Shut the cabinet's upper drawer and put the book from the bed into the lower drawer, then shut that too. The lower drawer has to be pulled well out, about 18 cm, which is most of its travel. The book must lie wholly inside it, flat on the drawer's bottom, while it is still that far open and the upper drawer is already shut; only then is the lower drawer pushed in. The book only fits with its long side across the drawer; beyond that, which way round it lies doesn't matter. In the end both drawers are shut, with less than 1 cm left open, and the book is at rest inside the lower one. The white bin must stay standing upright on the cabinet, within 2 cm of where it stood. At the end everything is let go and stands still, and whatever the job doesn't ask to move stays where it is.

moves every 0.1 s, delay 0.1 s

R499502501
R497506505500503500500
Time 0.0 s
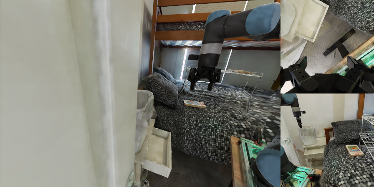C520 R574537364500600497599501517085

R494513512500507501500
R491522518500511502500
R489530523499513502500
R487537526499516502500
R486544529499520502500
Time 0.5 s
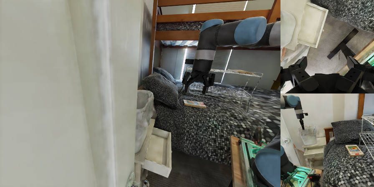C520 R569546373497600498600503501085

R486551530499523503500
R487556530498525504500
R489560529498526505500
R491564527497528505500
R493567524497529505500
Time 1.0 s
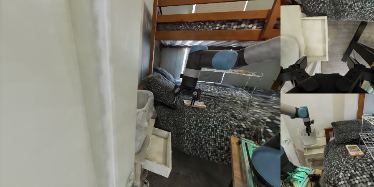C520 R564570387489599500592510463085

R495568519496530505500
R498568514496531505500
R500567509495531505500
R502565504495531505500
R504561499495531506500
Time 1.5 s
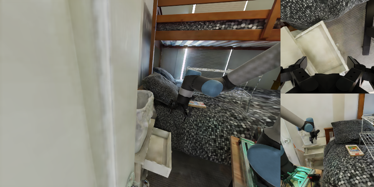C520 R562599395481598502564514424085

R506557493495531506500
R507552489494531506500
R508547485494529506500
R508541483493528506500
R508535481494526506500
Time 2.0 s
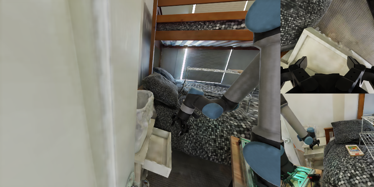C520 R565621391473596506521512403085

R507530481493525506500
R507525480494523505500
R507520480494520505500
R506515481495517504500
R505511484495515504500
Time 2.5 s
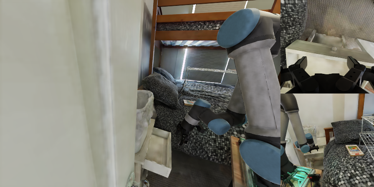C520 R568631384467594509487504401085

R504508486496512503500
R503506489497509502500
R502505491498505501500
R501503495498503501500
R501502495
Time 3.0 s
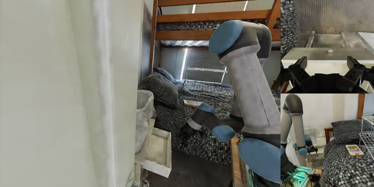C520 R568633381466593510474501403085

R501501496
R501501496
R501501497
R501501497
R500501498
hold
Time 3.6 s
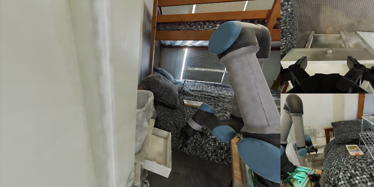C520 R569633380465593509473499404085

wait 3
R498504499500500499494
R496509500500500499494
R494514500500500499483
R494515501500500499488
R493515501500500499489
R495511502
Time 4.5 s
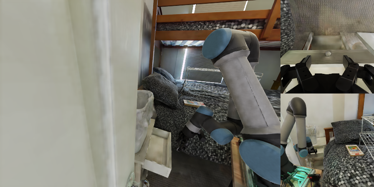C520 R566639380467594509473499404067

R494511502500500499489
R494512501500500499489
R493515501500500499489
R495512501
R495511502501500499488
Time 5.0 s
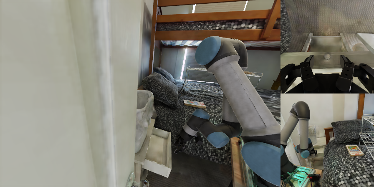C520 R564644380467594508473499404055

R494512502501500499488
R492515502501500499489
R490512503
R489509504
R487504504500500502500
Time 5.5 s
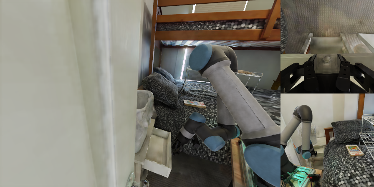C520 R560649380468594509473500404043

R487502504501500503500
R485501505501500505500
R483501505502500506500
R482501505502500508500
R486500504502500506500
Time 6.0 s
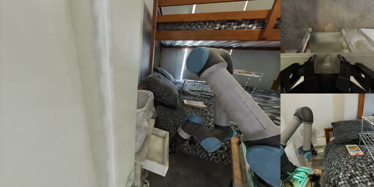C520 R554650382461592510473499404043

R486501505502499507500
R485501505502500507500
R482501506503500509500
R487500505502500506500
R487500505502500506500
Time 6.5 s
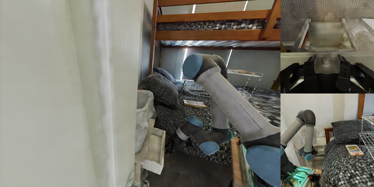C520 R548651384451587513474499404043

R486500505502500507500
R482501506503500508500
R486501504502500506500
R486501504502500506500
R485500504502500507500
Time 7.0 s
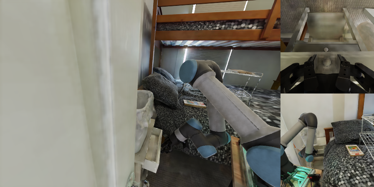C520 R542651385444581515473499404043

R482500505503500509500
R487500504502500507500
R487501504502500506500
R486501504502499506500
R483501505502500508500
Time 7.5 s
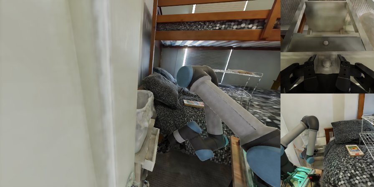C520 R536651387435574518473500404043

R486500504502500507500
R488500504502500506500
R488500503502500505500
R488501503502500505500
R489501503501500505500
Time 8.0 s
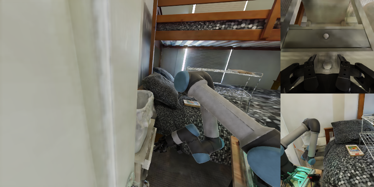C520 R530652389429567520473500404043

R490500503501499505500
R492500502501500504500
R493500502501500503500
R493500502501500502500
R493500502501500502500
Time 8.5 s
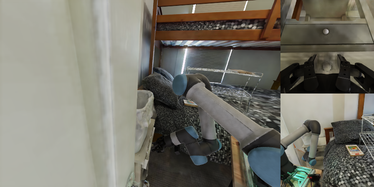C520 R527652390425563520474499404043

R493500501501500502500
R494500501
R495500501501500502500
R495500501
R496500501501500502500
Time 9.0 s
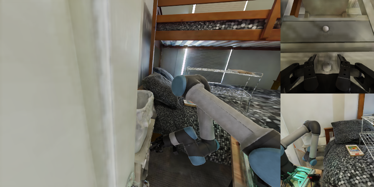C520 R525652390423561521473500404043

R496500501
R497500502
R496500502
R496500502
R496499501
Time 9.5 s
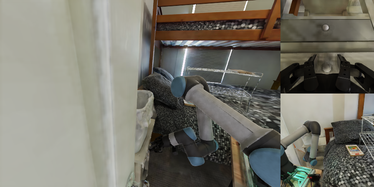C520 R524652391423560521473500404043

R496499502
R496499502501500501500
R496499502
R496498502
R496498502
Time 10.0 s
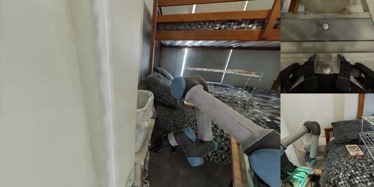C520 R523652391422559521473500404043

R496498502
R497498502
R498498502
R498498502
R498498502
R499498502
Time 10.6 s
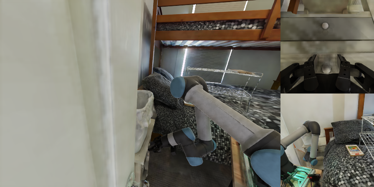C520 R522652391422559521474500404043

R499499501
hold
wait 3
R504501499
R508502498
R513504497
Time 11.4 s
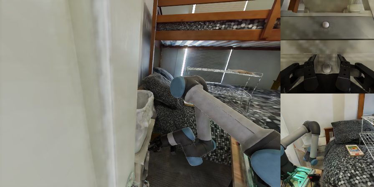C520 R522652391422559522473501404043

R515505495
R516506495
R514510494495499498500
R512514495492499496500
R508511496493499497500
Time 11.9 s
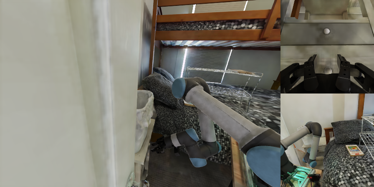C520 R528655390423561519474497403043

R505511498492499496500
R503514499490498494500
R502515499488498493500
R502515500489498493500
R501515500488498493500
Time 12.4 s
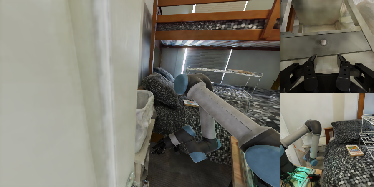C520 R529660390428569507476485404043

R501515500489498493500
R500514500489498494500
R500515500489498494500
R499514501490498494500
R498513501491499494500
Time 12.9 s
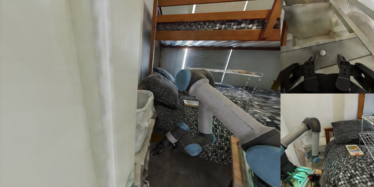C520 R530667390436576492476470408043

R497512501493499495500
R497512501493499496500
R498507500496499497500
R498506500498499498494
R497506500499499498494
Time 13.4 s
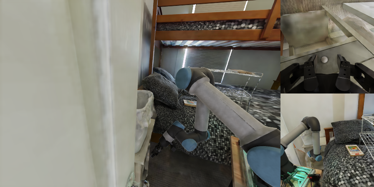C520 R529671390440579485475464410043

R496508501498499498494
R496508499498500498500
R497507499
R498507498
R498507498499499499500
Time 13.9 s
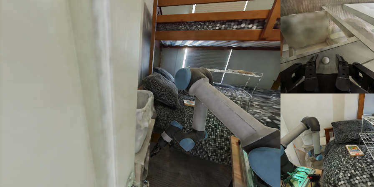C520 R527673392442579484475463410037

R498507498
R497507498
R498507498
R498507497
R499506498
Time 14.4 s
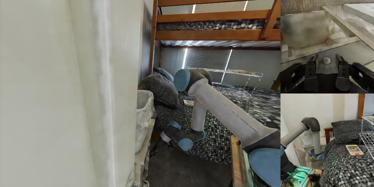C520 R525675392442580483476463410037

R499506498
R500505497
R500505497499500499495
R499504497499500499495
R499504498
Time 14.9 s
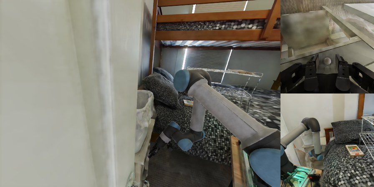C520 R524675392442580483476463410032

R498504497
R499504498
R498504497
R499504498
R498504498
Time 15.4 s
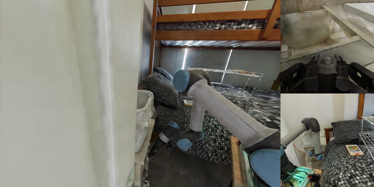C520 R523675392442580483476463410032

R499504498
R499504497
R500504497
R501504497
R501504497
R502504496
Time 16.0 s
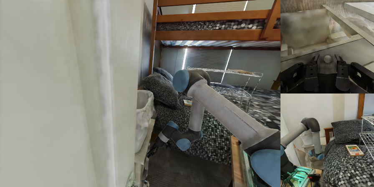C520 R522676393442580483476463410032

R501503497
R501502498
hold
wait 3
R501500500499500499493
R501500500499500499493
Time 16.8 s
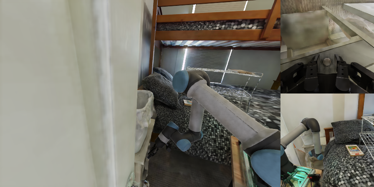C520 R523677392443580482475462411031

R501500500500499499490
hold
R499499501500499499494
hold
R499499501500500499495
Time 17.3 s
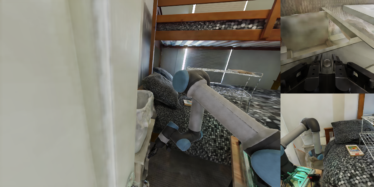C520 R523677392444581481475462411019

hold
R500499501500500499494
hold
R500499500499499499493
R500499500500499499493
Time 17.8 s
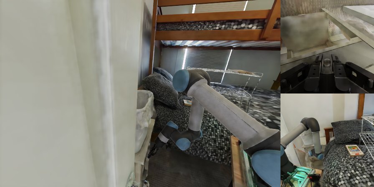C520 R523677392445581481475462411017

R501500500
R502500500
R504500499500500500488
R506500499
R510500497
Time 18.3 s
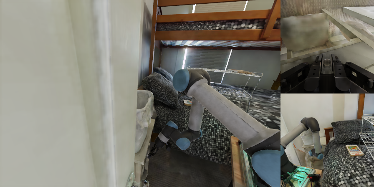C520 R524677391446582481476463410017

R514500496
R512500497
R512500497
R513500497499500499490
R514500497
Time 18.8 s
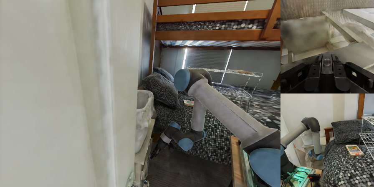C520 R529677390446582481476463411017

R514500496
R515500496
R515500497
R514500497500499499490
R515500496
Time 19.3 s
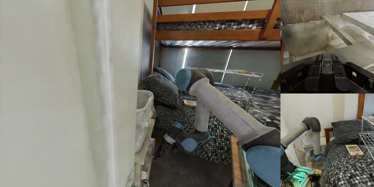C520 R535677388446582480476462411017

R514500497
R512500497
R510500498
R507500499
R504500500
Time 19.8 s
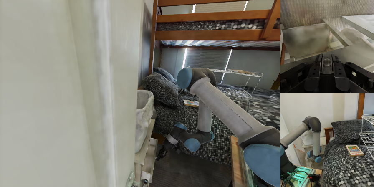C520 R539677387447583480476463410017

R502499500499501500525
R502499500499501500525
R502500500499500500525
R502500500500500500515
R504494499
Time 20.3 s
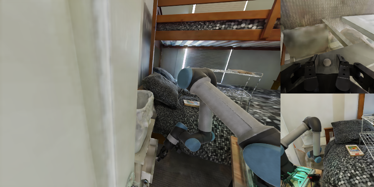C520 R540677387447582479476462411042

R505488499
R503484499502500500500
R501484499503500500500
R500485499504500500500
R500485499505500500500
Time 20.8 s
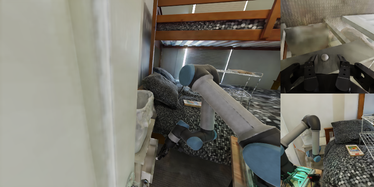C520 R541670387447583483475465410042

R499485499506500500500
R498484499507500500500
R498488499504500500500
R498488499504500499500
R498487499505501499500
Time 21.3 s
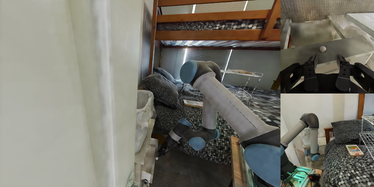C520 R540664387447584490475473407042

R498484498507501500500
R498489498505500500500
R499495498
hold
hold
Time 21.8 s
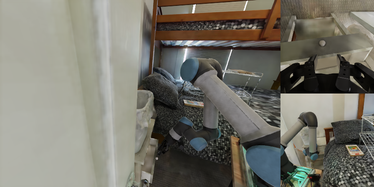C520 R540660387447585496474479406042

hold
R496500500
R491501501
R486501503501500500500
R484501504
R484502504502501499500
R488502503
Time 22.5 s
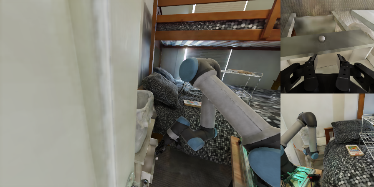C520 R534660388447585497474480405042

R489504503
R488505503
R486506503501500500500
R489510502
R492514501
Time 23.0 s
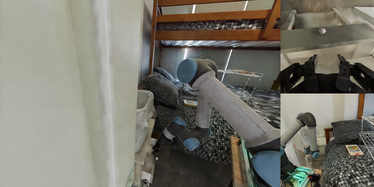C520 R529661390447585499474483405042

R495513501
R496513500
R496515500
R496514500
R499511499
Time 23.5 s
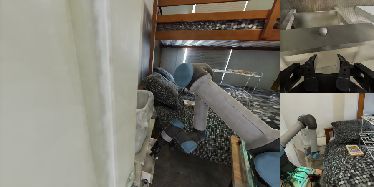C520 R526667390447585499474483405042

R502509499
R506508497499500499500
R509506497499500498500
R513503496
R516502496499499497500
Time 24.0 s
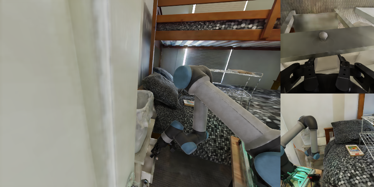C520 R528669390449586498473482405042

R515502496
R515502496499499497500
R515502496
R518502496499500497500
R514501497
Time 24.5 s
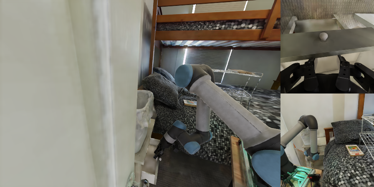C520 R535669388451587497474482405042

R514501497
R514501496500500498500
R517502495499500497500
R513502496499500497500
R514502497
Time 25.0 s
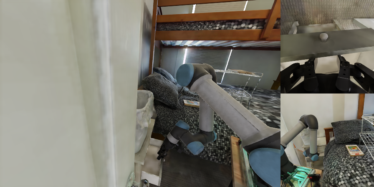C520 R541669386454589496474482405042

R515501496499500498500
R518501495499500497500
R513501496
R513501497500500498500
R514501496499499498500
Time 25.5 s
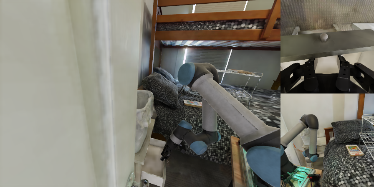C520 R546669385457590495473482405042

R518501495499499497500
R514501496
R514501497499500498500
R514501497499500498500
R516501496
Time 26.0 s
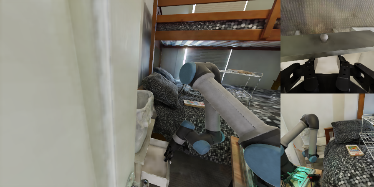C520 R552669383460591494474482405042

R514501496500500497500
R512501497
R508502498
R504501499
R501495499
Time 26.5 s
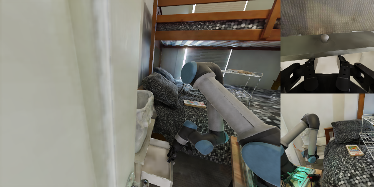C520 R556669382462592494474483405042

R500490499
R500490499
R501490499499500499512
R502488499499500498512
R502488499499500498511
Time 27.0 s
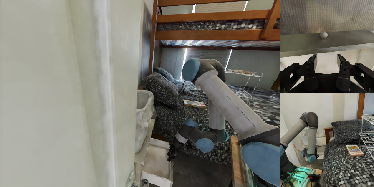C520 R557665382463593493474482405054

R501488499500500499516
R502487498499500499515
R502487499499500499514
R502487499499499498517
R502487499500499498515
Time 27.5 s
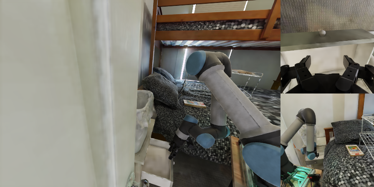C520 R557659382465593492473482405070

R502487499500499499515
R501493499
R500498499
hold
hold
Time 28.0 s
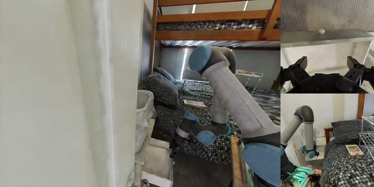C520 R558656381465593492474482405085

hold
R502497504500502499500
R508487513500506498500
R518472527501512496500
R529457539502518495500
R538446544502522494500
R547438544502526493500
